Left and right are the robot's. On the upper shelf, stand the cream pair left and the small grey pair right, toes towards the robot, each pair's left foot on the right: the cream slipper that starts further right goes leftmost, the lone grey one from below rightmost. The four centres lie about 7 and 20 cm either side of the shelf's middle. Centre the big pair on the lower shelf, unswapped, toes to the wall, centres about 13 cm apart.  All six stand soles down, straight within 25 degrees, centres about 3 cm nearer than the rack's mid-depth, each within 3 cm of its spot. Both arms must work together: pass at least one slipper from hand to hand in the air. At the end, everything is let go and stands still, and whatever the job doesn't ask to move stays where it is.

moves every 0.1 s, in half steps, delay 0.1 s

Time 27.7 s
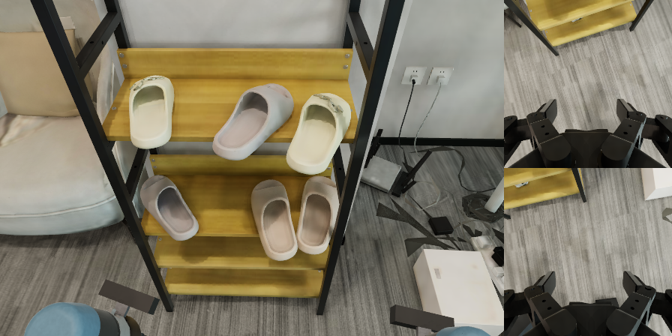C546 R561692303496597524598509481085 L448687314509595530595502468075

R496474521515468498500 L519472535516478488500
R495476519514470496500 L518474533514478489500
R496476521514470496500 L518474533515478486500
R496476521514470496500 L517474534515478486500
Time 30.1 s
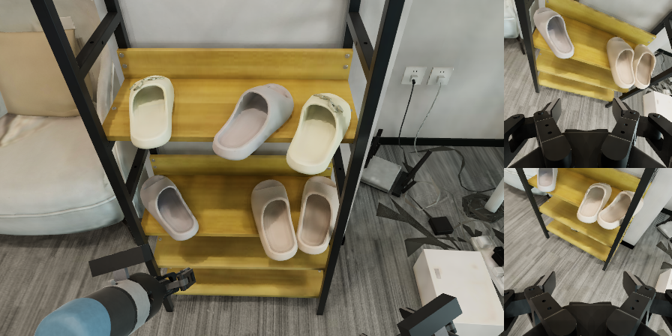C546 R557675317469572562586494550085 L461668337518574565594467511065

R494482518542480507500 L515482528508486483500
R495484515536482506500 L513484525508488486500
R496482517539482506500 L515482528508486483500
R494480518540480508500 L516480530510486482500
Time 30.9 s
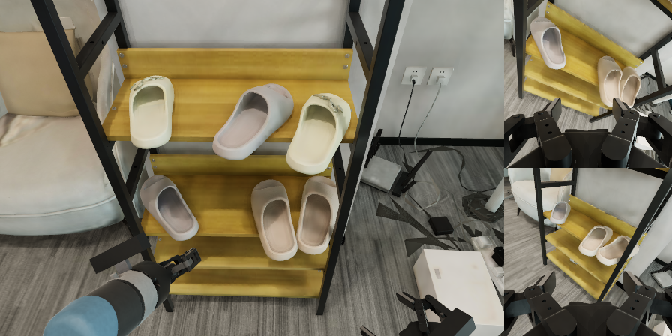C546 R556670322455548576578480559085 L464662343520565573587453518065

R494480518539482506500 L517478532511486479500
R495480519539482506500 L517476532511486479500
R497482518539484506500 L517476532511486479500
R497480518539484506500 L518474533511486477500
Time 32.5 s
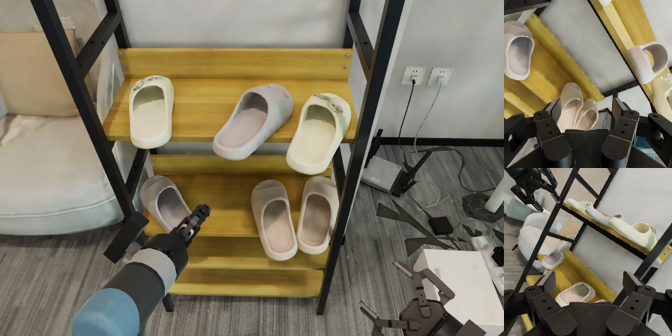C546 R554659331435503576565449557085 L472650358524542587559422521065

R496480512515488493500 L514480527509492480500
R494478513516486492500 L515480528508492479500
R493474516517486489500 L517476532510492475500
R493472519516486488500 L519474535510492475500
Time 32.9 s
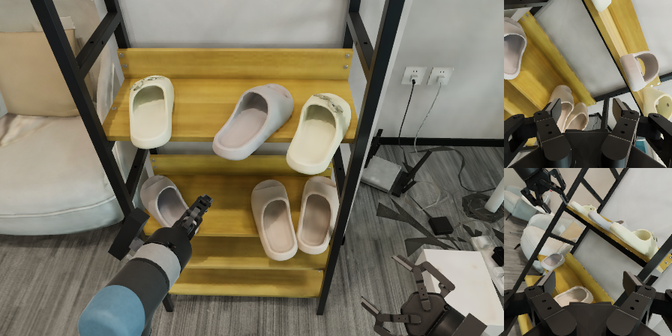C546 R554657332432501573560443557085 L474647362525537589552417520065

R493476516513488490500 L516480530508492479500
R493478516513490490500 L516478530510494478500
R493480516513488490500 L516478530510494478500
R493478519514488489500 L517476532510494475500
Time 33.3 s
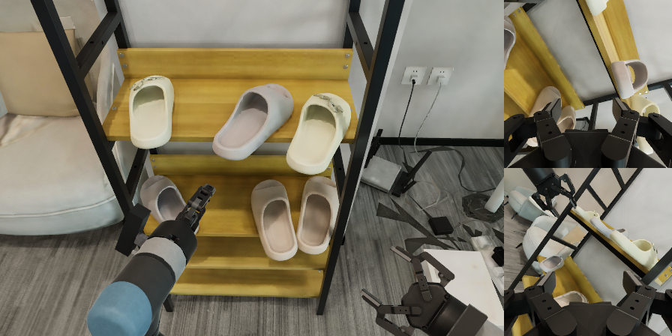C546 R553654334428500570554437556085 L476644365525531592543411518065

R493478519515488486500 L518474533511492472500
R493482516513490490500 L515480528508494479500
R493482516513490490500 L514478531509494476500
R494482518514488489500 L516478530509496476500
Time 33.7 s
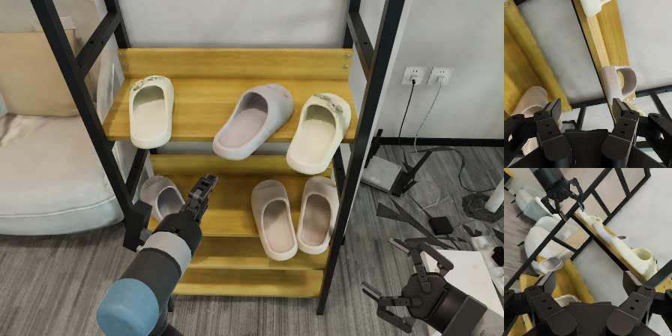C546 R553651336425500566548431554085 L478641369526524593533407515065

R494480518514488489500 L518476533510496475500
R494478520516488488500 L518474536511496472500
R495482515513490490500 L513480529508496479500
R494480518513490490500 L513480529509496476500
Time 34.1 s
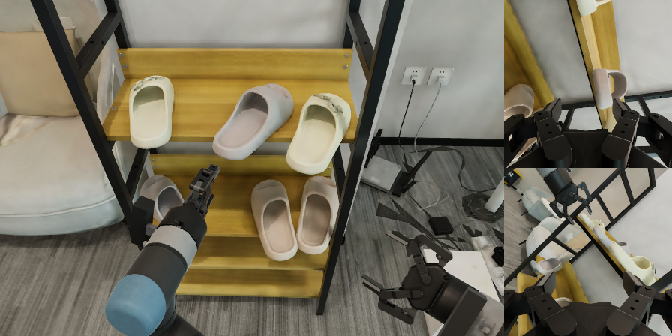C546 R552648338422500563542426552085 L480638373527517595522403511065

R494480518513488490500 L514478531509496476500
R494478518514488489500 L516476533509496473500
R493478519516488488500 L517474534509496473500
R493482516513490490500 L513480529507498477500
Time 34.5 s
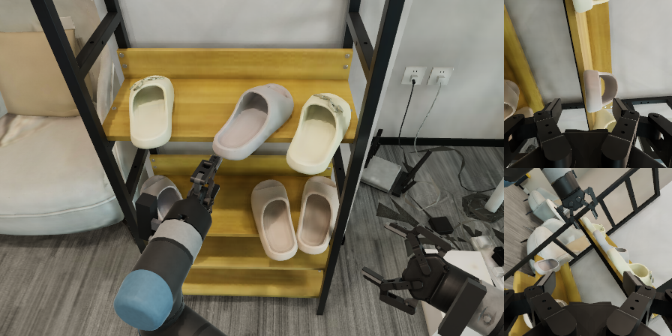C546 R552646341420500559537421549085 L482635376527511596512401508065

R496488512510492494500 L509486523507498484500
R497494507505494497500 L506494513504498491500
R498498504 L503498508
L500502504
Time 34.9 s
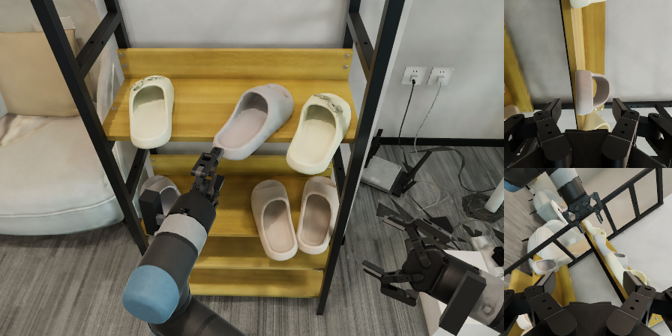C546 R551644342418500557532418547085 L483632379527506596504400505065

L502502503
L501504502
hold
hold
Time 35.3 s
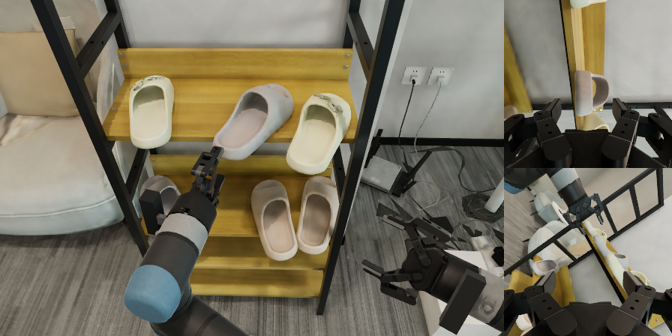C546 R551644342417500556532418547085 L483632379526506596504400505065

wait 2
L505502511
L508504521
L511506533
L514506541
L514506545498502501500
L514504545
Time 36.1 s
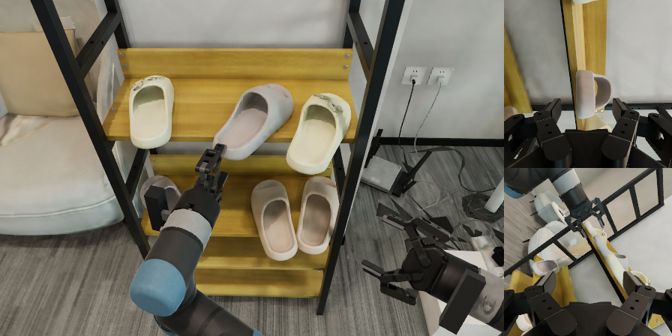C546 R551644342417500556532418547085 L485633383526506596504400505065

L514504545
L513504544
L514504541
L511504538
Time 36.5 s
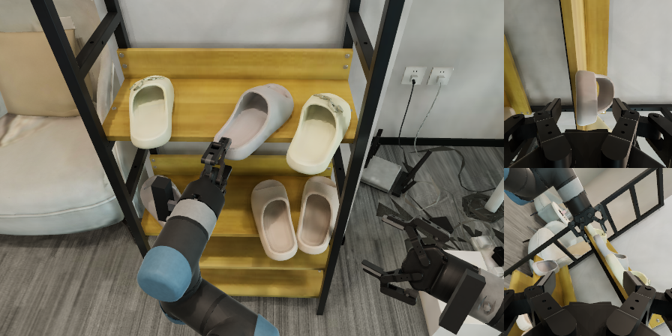C546 R551644342417500556532418547085 L487634388527507596504400506065

L509504534
L510502531
L508502528498500501500
L507502526
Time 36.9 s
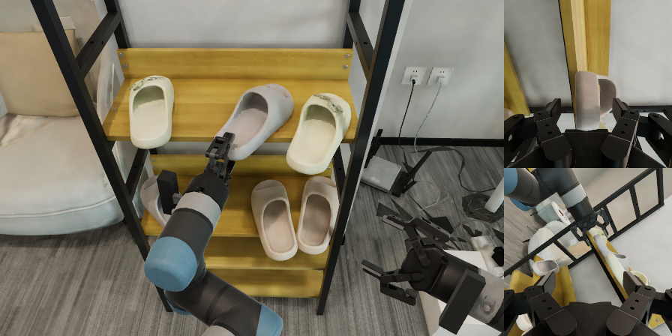C546 R551644342417500556532418547085 L488635392527507596504400506065

L508502524
L504502518
L502500515500500500460
L503500512500500500460
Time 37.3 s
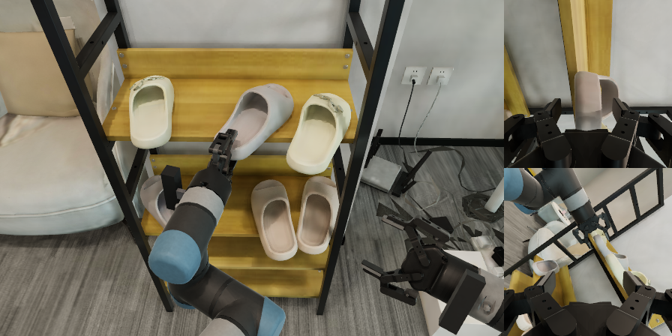C546 R551644342417500556532418547085 L489635395527507596505400506065

L501500509500500500460
L500500507
L499500503500500500460
L499498503500500500460
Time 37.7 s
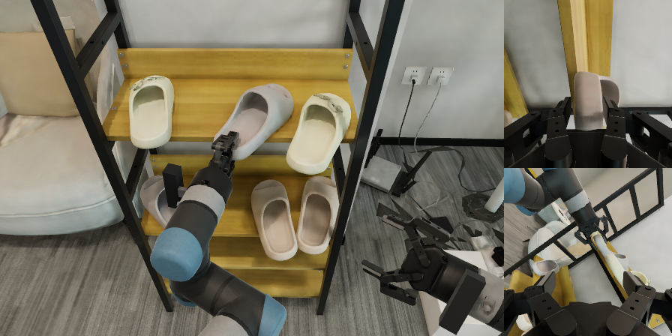C546 R551644342417500556532418547085 L489635396527507596505400506034

L498498501500500500473
L498498501500500500475
L497486499500500500475
L499474498500500500475
L499464498
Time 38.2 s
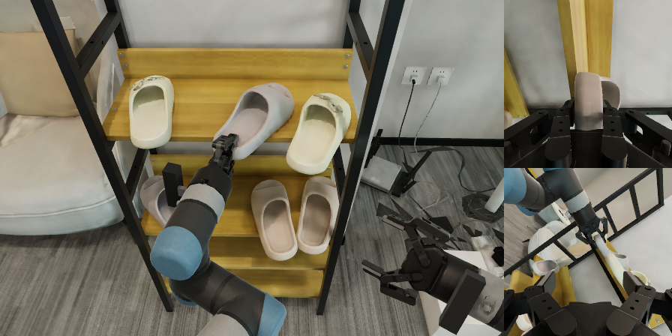C546 R551644342417500556532418547085 L489635396526508596505400507025

L499466498
L499472498
L500480496
L500486496
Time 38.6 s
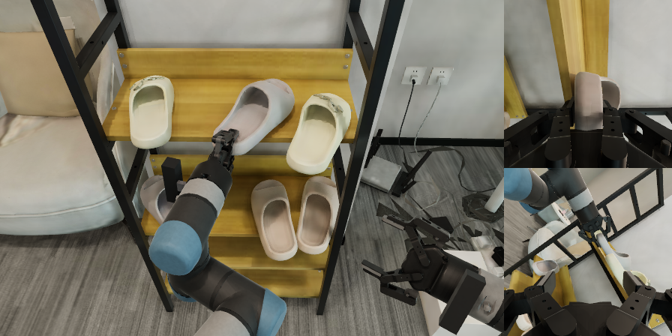C546 R551644342417500556532418547085 L489632397526508596505400507025

L500490496
L500492496
L500492496
L500494496
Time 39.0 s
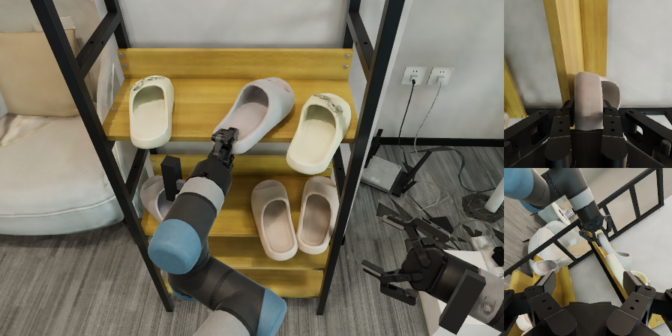C546 R551644342417500556532418547085 L489631396526508596505400507025

L499496498
hold
hold
hold
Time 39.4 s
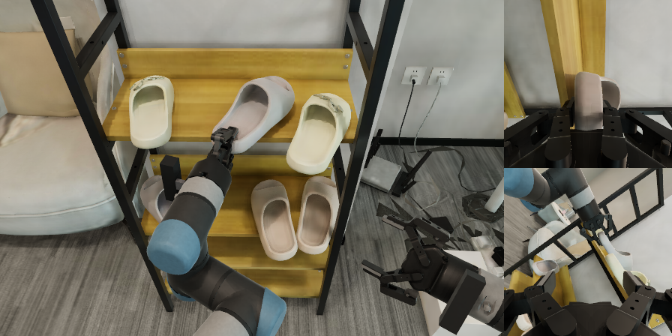C546 R551644342417500556532418547085 L489630396527507596505400507025

hold
R499494506505498497495 L497496492501502497490
R495488510509494495495 L494488483
R493482516512492493495 L490482473504504495490
R489478521515488491490 L486478466505504497490
R488476522515488491500 L484476463507504496490
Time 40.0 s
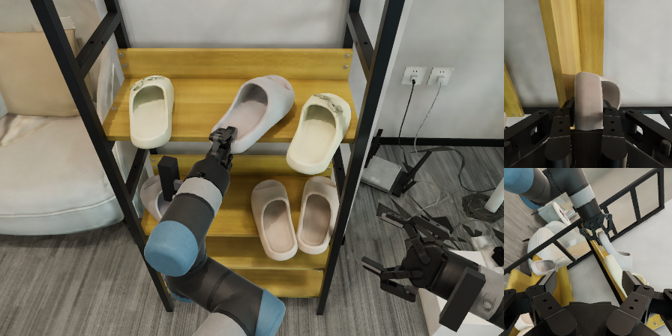C546 R551643343416500555529416545081 L489629394527506596503400506025

R488478519515488491500 L484480467505504497490
R488478519515488491491 L486480466505506497490
R489478521515488491494 L485480465504508495490
R488478522516486492500 L484478463506510494490
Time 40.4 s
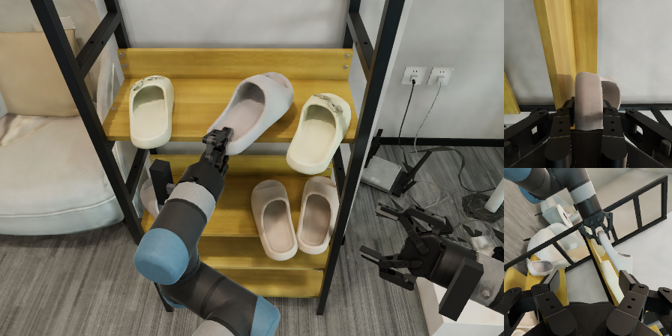C546 R550640346414500551524412541075 L487626390529504596502400503025

R486476523518486491500 L484478463506510494490
R486476523518486491500 L483478461506510494490
R488480519516488492500 L486482466504508495490
R489480521516488492493 L488482465504514495490
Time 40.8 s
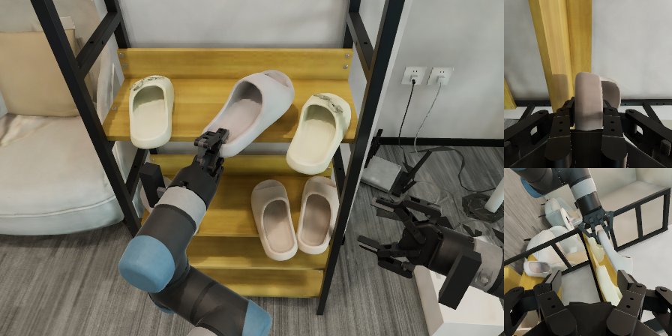C546 R548637348411500546518408535071 L485623386533500594500400501025

R488478522516486492493 L490484464504520495490
R487476525518486491493 L490482461504526495490
R487476525518486491490 L490484461504528495490
R487474525518486491493 L491484459502534499490
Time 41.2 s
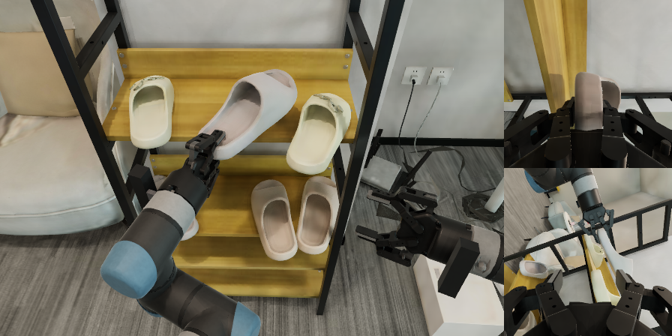C546 R547634351409500541514405529066 L484620382540498592497400499025

R487474525521484492500 L492486456500540500490
R488478522517486494500 L494490459499540503490
R488478522519486493500 L494492459499544506490
R488478522517486494500 L495492461497544507490
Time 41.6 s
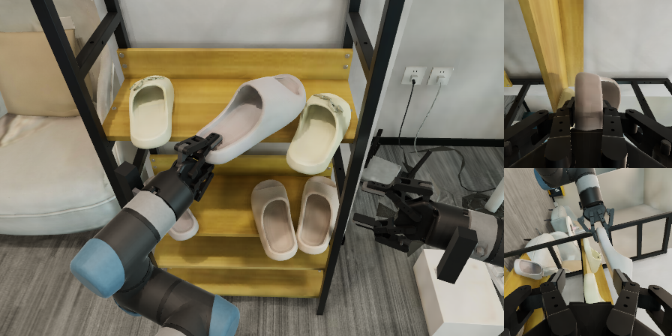C546 R546631353407500536509403522061 L483618377553497585497400499025

R488480519516488495500 L497492464497542507490
R488480519516488495500 L498494466496542509490
R488482519516488495500 L499496468496542512490
R490484518514490496500 L499498472496540512490
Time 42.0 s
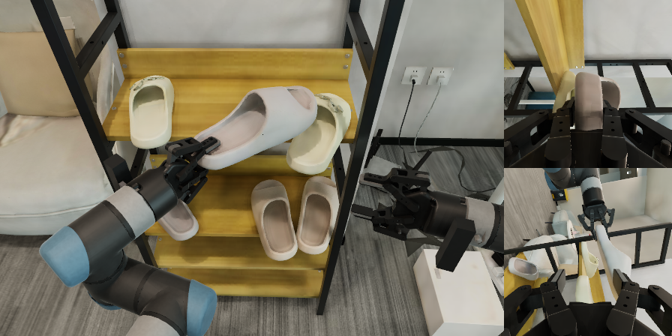C546 R545629356405500531505401515061 L483617372567500574500400500025

R489484516514490496500 L500500474497540514490
R491486515512490497500 L500502477497538514490
R491486515512492497500 L499502479497536514490
R491488512510492496500 L500502481496532512490
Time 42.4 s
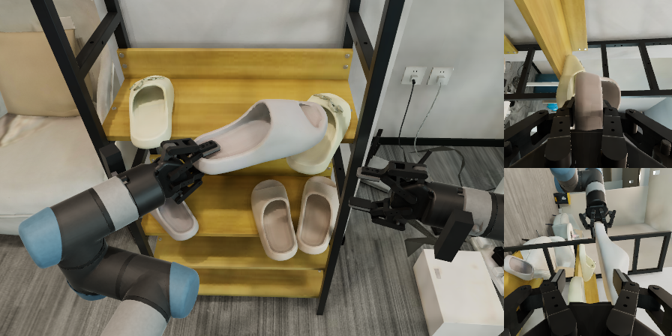C546 R544626358404500528503401510061 L483616369578505562505400501025

R491490512510492496500 L499502484497530511490
R493490511508494497500 L499502484497526511490
R493492511508494497500 L499504487498524508490
R495492510506494499500 L499504487498522508490
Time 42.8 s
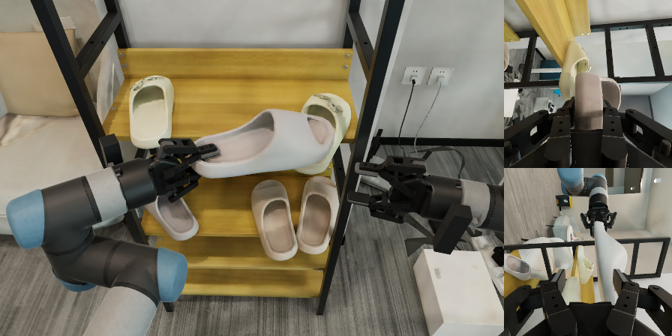C546 R543625359403500525501400505061 L483616366585509551510401501025

R494494509506494499500 L498504489498520508490
R495494508506494499500 L499504491500518507490
R494496506504496500500 L500504493499516506490
R494496506 L499504494499514506490
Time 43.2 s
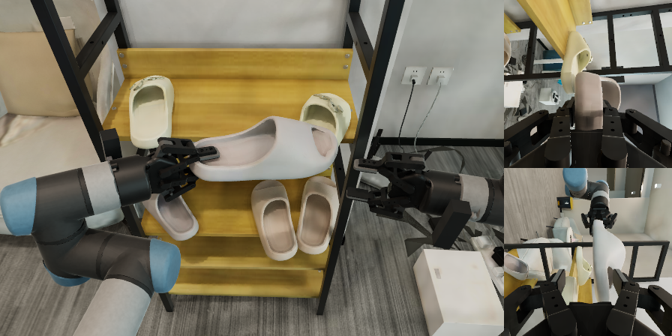C546 R542624360403500523500400503061 L483616364589512544514401500025

R494496506504496500500 L499504494499514506490
R495496508 L499504494499514506490
R495496508504496500500 L499504494499514506490
R495496508504496500500 L500504496500514504490
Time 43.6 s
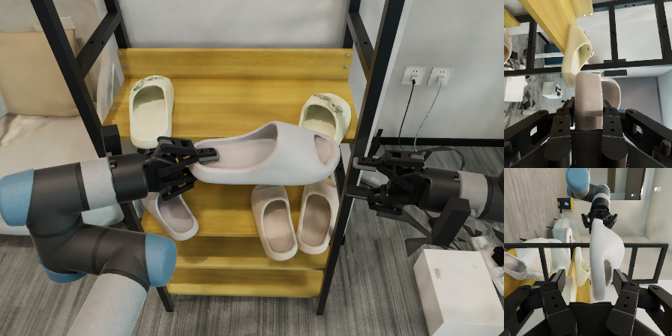C546 R542623360402500522500400501061 L483615363591514539516401499025

R494496506504496500500 L500504496500514504490
R494496506504496500500 L500504496500514504490
R496496505504496500500 L499504494499514506490
R496496505504496500500 L499504494499514506490
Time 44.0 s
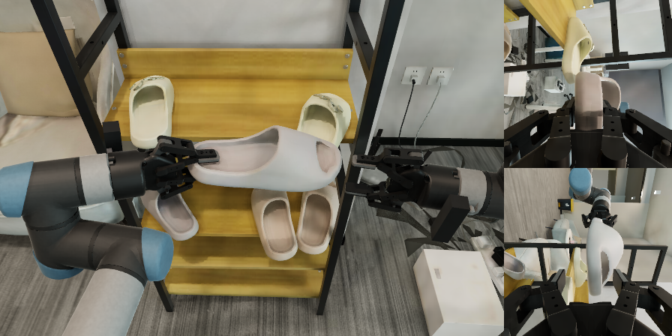C546 R542622361402500521500400499061 L483615362593516534518402498025

R496498505 L500504496498510504490
R496498505 L499504498499508503490
R498500504 L500504500
R498502504 L498504501
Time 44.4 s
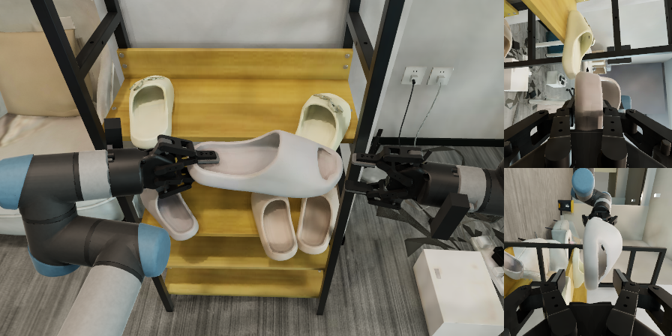C546 R542622362402500519500400497061 L483615361594518529520402497025

L499504503
L499504503
L499504503
hold
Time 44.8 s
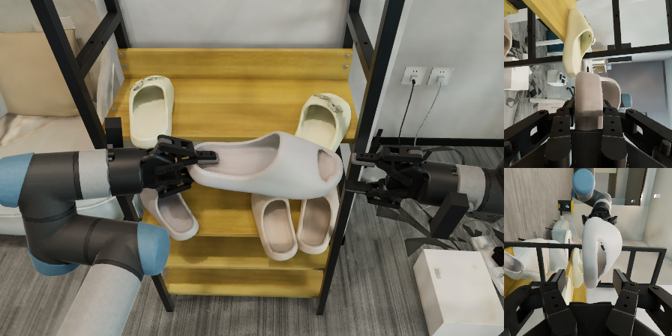C546 R541622362402500519500400497061 L483616361594518528520402497025

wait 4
R493498500
R485498502
R478498502
R474496504502500499500
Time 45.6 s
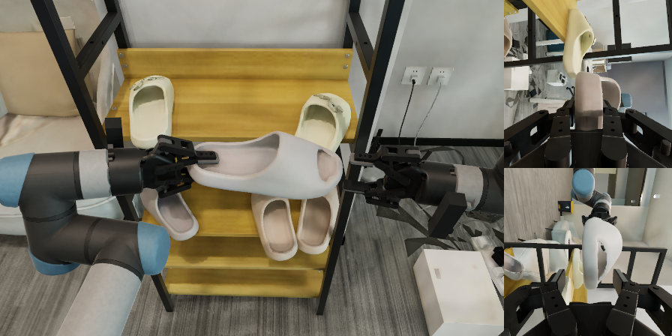C546 R541622362402500519500400497061 L483616362594518528520402497025

R473496502
R475496501
R479496501
R479496501502502499500
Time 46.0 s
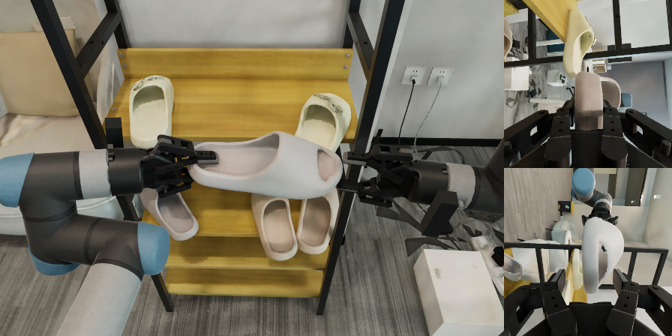C546 R538622363402500519500400497061 L483616362594518528520402497025

R481496500
R483496499
R483494499
R486494500503502501500
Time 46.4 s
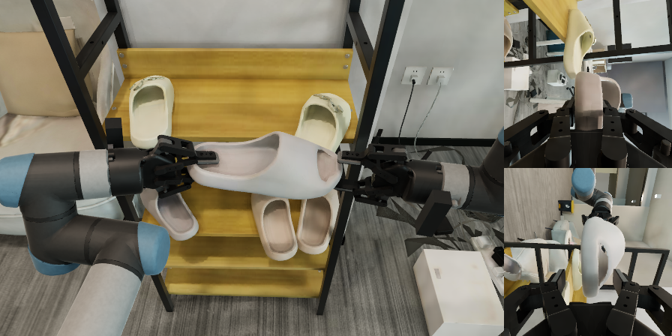C546 R536622363402500519499400496061 L483616362594518528520402497025

R486494500
R487496498
R488496500
R490496499
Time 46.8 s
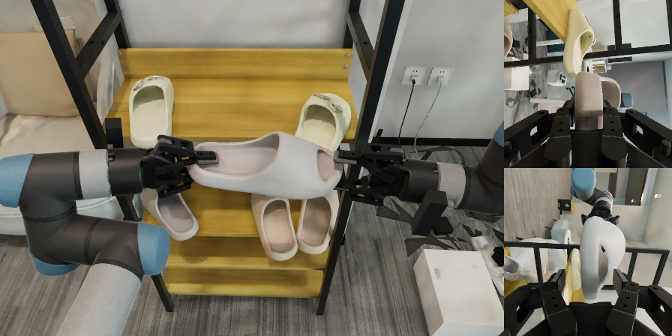C546 R534622363402500520500400496061 L483616362594518528520402497025

R490496499
R490496499
R490496499
R490496499
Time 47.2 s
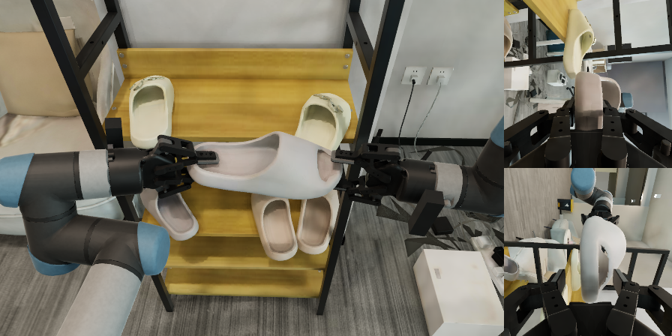C546 R533622364402499520500400495061 L483616362594518528520402497025

R490496499502500499500
R490496499
R490496499
R490496499
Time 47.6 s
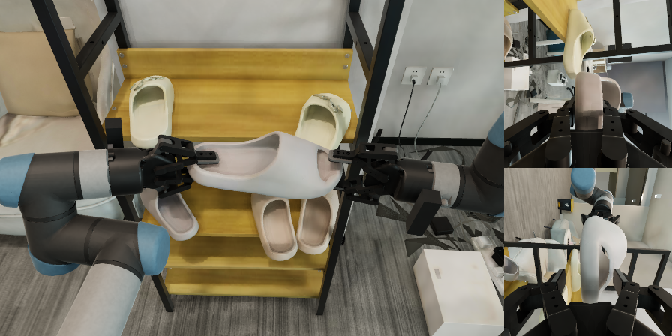C546 R532622364402499520500400495061 L483616362594518528520402497025

R492496498
R493496497502502499460
R496496498502502499460
R496496498502502499460
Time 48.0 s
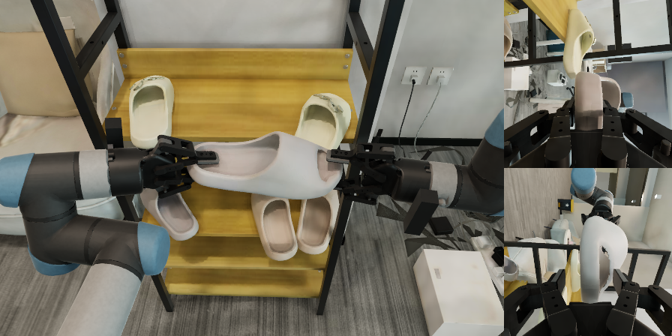C546 R531622364402500520499400495061 L483616362594518528520402497025

R498496497
R498496497502500499460
R499496498500500500462
R499498498500500500477
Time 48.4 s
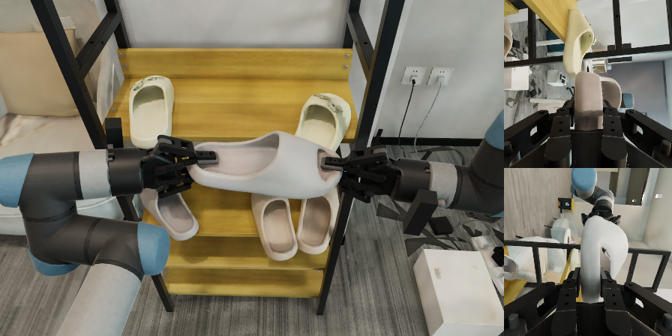C546 R531622364402500520499400494022 L483616361594518528520402497026

R499498498500500500479
R499498498500500500479
R499498498500500500479
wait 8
L501502502500500500526
L501502502500500500526
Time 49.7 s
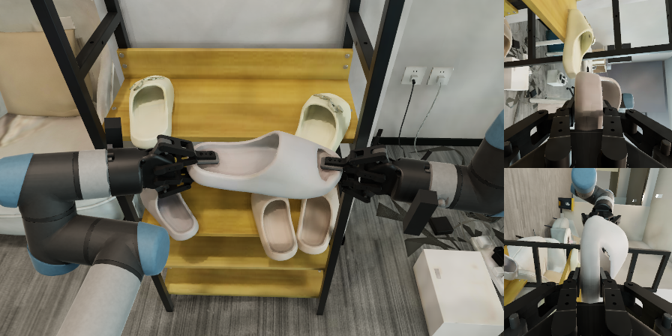C546 R531621364402500520499400494021 L483616361594518528520402497025

L501502502500500500526
L501502502498500501526
L501502502498500501521
L501502502498500501508
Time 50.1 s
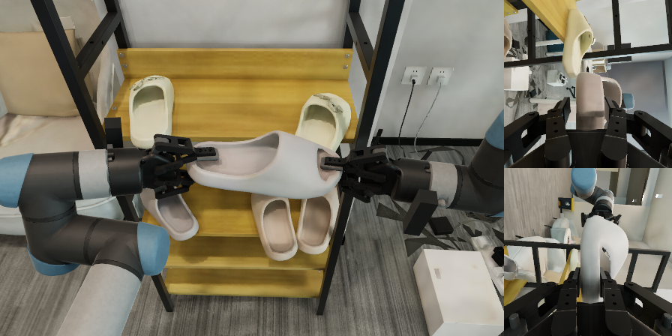C546 R531621363402500520499400494021 L483616361594518528520402497047

hold
hold
hold
hold
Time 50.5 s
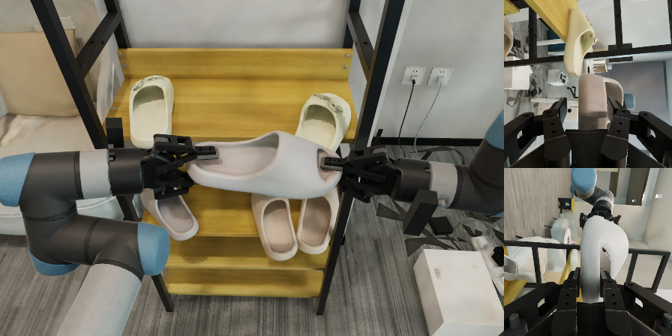C546 R531621363402500520499400494021 L483616362594519528520402498051

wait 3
R513504506 L488498496
R524506509 L477496493
R535508511 L465494489
R543510513 L458492486
R544510515 L456492485
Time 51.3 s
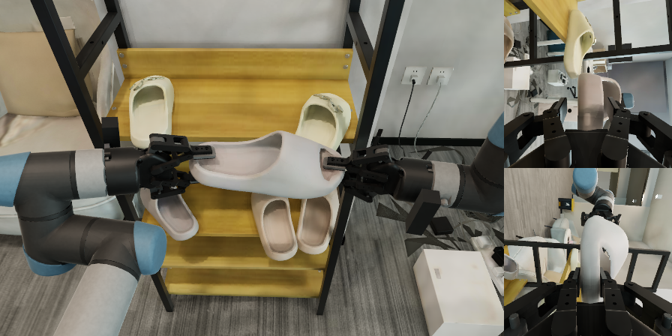C546 R533622364402500520499400494021 L481615361594519528520402497051

R528504518498512501490 L458500497501486497500
R508500521498524501490 L460508508500474496500
R495496522498528501490 L466512514500468496500
R483494522498536501490 L467516523500460496500
